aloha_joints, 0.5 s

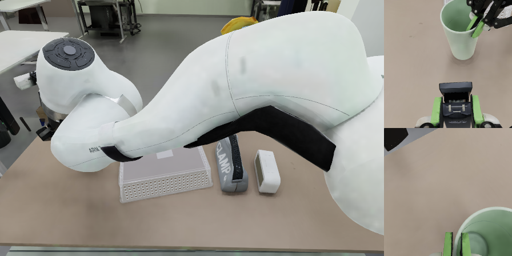R joints 62 32 1 -83 -18 151 23, 391 346 179, 39 48 -79, 81 -58 4, 7. L joints -5 -27 37 -126 -26 94 110, 392 511 288, 16 -66 -74, -97 -23 0, 26. Camera -62 3 566, 78 -1 -62, 0 -100 2
[-0.093, -0.467, 0.642, -2.204, -0.447, 1.632, 1.920, 0.32, 1.084, 0.561, 0.024, -1.450, -0.306, 2.636, 0.394, 0.09]

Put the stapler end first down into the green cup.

[-0.093, -0.467, 0.642, -2.204, -0.447, 1.632, 1.920, 0.00, 1.096, 0.580, 0.004, -1.490, -0.328, 2.704, 0.422, 0.00]
